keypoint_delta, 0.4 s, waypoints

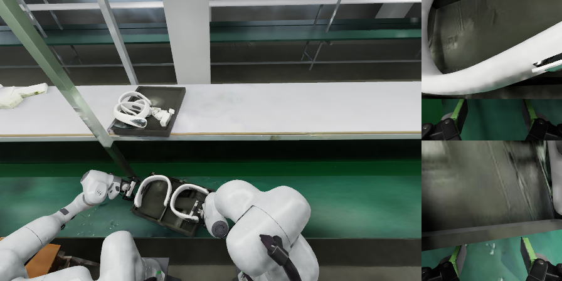R -35 1034 347, -18 85 49, 42 -39 82, 79. L -474 1041 482, 58 81 12, -25 31 -92, 78. Camera 1078, -1 75 66, 100 2 0

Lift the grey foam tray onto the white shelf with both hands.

R495505506509502500503505493 L499505507508497494506496504
